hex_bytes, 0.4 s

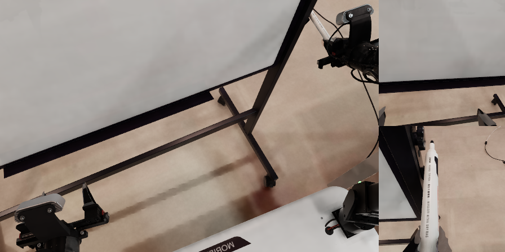R 338 637 514, -33 51 79, 92 1 38, 14. L -251 633 140, -23 29 93, 96 -9 26, 81. Camera 763, -1 91 41, 100 1 0

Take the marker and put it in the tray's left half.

6CA7875B284F8117D3FFF8149678527896F3605180
